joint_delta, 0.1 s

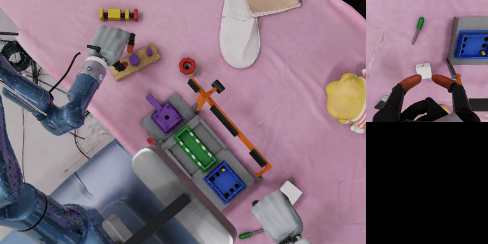R joints 64 -67 -21 -71 -121 69 10, 353 -169 138, 27 -2 -96, 3 100 -1, 19, tips 28 105 111, 23 121 137, 4 69 73, -14 77 68, -33 79 67. L joints -26 -83 -21 -106 17 79 45, 363 363 77, 12 -23 -97, 86 51 -1, 25, tips -18 95 116, -2 117 148, 7 71 81, 25 77 72, 45 80 77. Camera 223 -9 1374, 10 11 -99, 74 -67 0

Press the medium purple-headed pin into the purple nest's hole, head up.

R500500500500500500500505t500500500i500500500r500500500 L459489475539455480515507t500500500i500500500l500500500
